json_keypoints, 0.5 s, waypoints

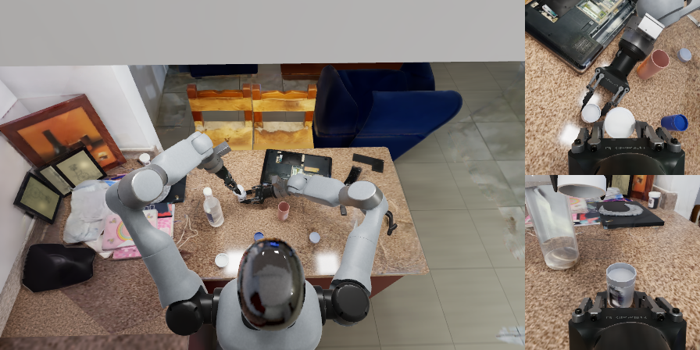R 544 97 15, 9 86 -50, 99 -11 0, 39. L 504 108 162, -7 -42 -91, -88 -41 26, 46. Camera -150 23 1272, 55 -2 -84, -3 -100 0
{"right": {"points": [532.6, -6.4, 75.1, 514.1, 99.8, 14.5, 573.2, 93.6, 14.7]}, "left": {"points": [512.7, 157.9, 271.0, 475.2, 94.5, 170.6, 533.2, 121.3, 153.8]}}

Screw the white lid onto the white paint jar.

{"right": {"points": [532.5, -6.4, 75.0, 533.7, 97.7, 14.5, 553.6, 95.6, 14.5]}, "left": {"points": [536.5, 111.4, 212.3, 525.7, 108.2, 92.3, 546.3, 114.8, 92.2]}}
